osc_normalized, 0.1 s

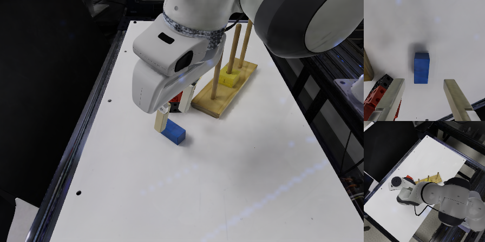R 572 132 74, 15 -9 -98, 63 78 2, 61. Camera 562 454 402, -2 -68 -73, -100 1 2

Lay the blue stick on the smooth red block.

[-0.002, -0.001, -0.012, -0.003, 0.004, 0.005, -0.59]
